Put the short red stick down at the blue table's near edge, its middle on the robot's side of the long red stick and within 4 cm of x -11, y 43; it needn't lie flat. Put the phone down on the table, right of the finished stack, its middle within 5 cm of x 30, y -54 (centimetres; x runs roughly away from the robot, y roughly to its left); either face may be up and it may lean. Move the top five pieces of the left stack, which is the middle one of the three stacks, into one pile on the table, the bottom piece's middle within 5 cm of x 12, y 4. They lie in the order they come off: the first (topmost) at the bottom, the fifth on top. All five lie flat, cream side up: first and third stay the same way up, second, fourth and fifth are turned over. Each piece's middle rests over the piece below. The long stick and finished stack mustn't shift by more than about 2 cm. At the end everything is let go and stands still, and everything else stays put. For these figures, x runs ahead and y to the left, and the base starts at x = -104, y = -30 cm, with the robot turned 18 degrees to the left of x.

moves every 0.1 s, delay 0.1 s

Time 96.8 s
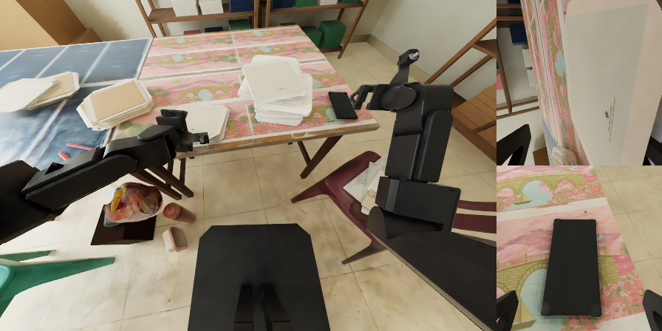C562 R601577361503556583600500496099e601593254 L449585340510546588495589455089e378549257

L498497493498499500511
L497496479
L498497466
L498500464
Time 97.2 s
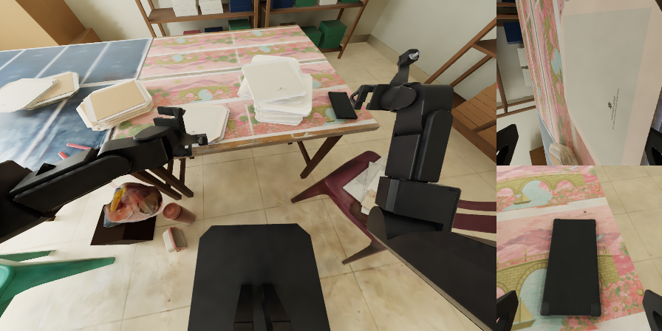C562 R601577361503556583600500496099e601593254 L448585333508548587495588452099e377547255

L500499478
L501475490509501498500
L500452495517500497500
L500465494510500498500
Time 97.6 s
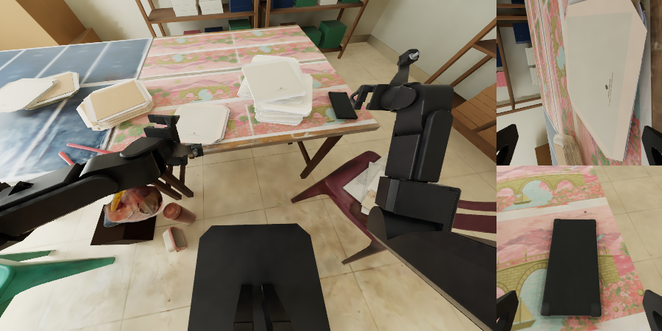C562 R601577361503556583600500496099e601593254 L448579327509540591496592460099e374545250

L501487498503500499500
L501499502
L500500503
L500500502
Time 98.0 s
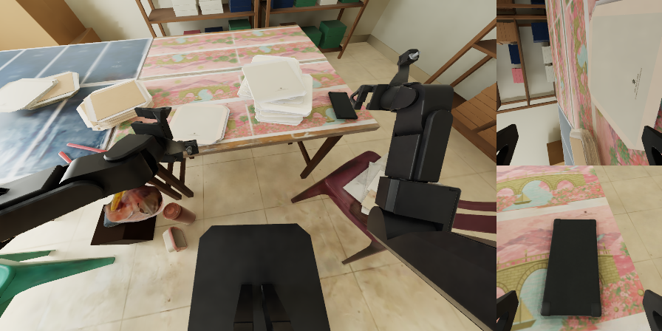C562 R601577361503556583600500496099e601593254 L448572326509534594496594466099e373542248

L500501502
L500500502
L500501502
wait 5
L487500510499497500500
L475499519499494500500
L466496524501492502500
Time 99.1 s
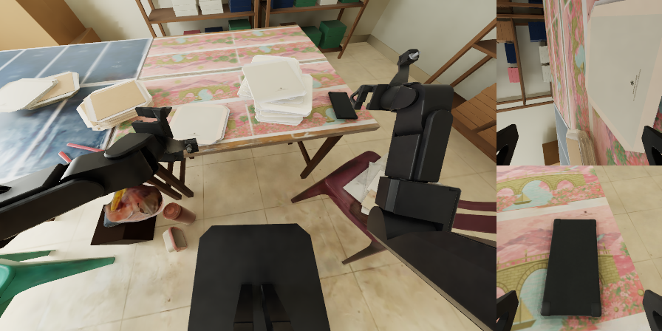C562 R601577361503556583600500496099e601593254 L447573327509536593499593464099e373542248

L463493525501491502500
L463493525501491502500
L464493525501491502500
L463494525500491502500
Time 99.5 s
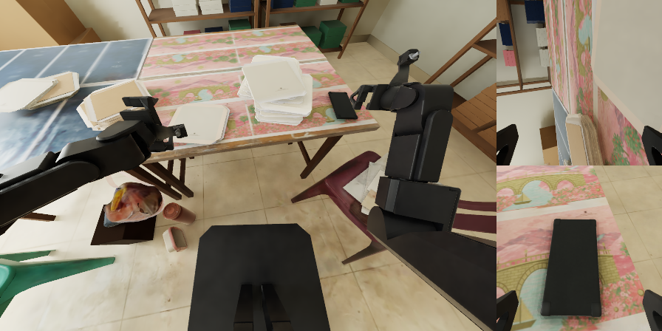C562 R601577361503556583600500496099e601593254 L435572336499537593502593463099e372540247

L463493525500491502500
L463493524501491502500
L464493524501491501500
L463495524500491501500
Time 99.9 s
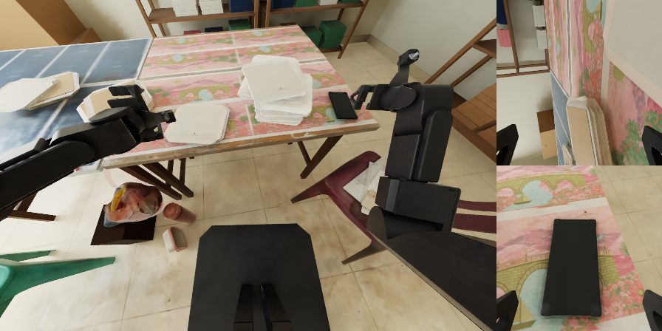C562 R601577361503556583600500496099e601593254 L423571344489538592506593463099e372538248

L465494525500492501500
L465495524500492501500
L467496525501491501500
L468497524500491500500
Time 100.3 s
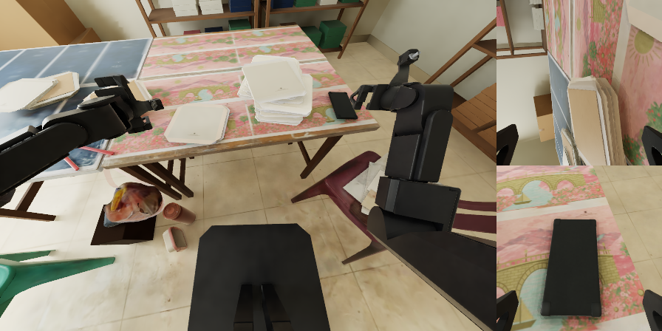C562 R601577361503556583600500496099e601593254 L409571353478539590509592462099e372537249

L468497524500492500500
L466496525500492500500
L467497524500492500500
L467497524501491500500
